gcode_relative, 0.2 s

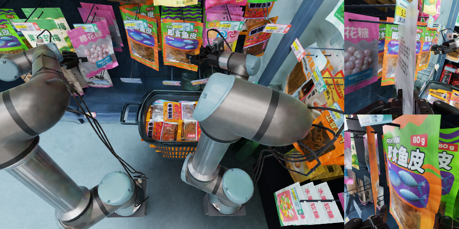R 597 -89 566, 65 69 -32, 72 -69 -2, 69. L 553 420 576, 40 -88 -26, -89 -44 13, 18. Camera -154 24 1172, 55 -1 -84, -2 -100 0

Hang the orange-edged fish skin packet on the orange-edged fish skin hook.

T1 G91 G1 X-6.1 Y5.7 Z0.5 A1.8 B1.9 C4.0 S36.0
T2 G91 G1 X1.0 Y0.0 Z-0.2 A0.0 B0.0 C0.0 S0.0
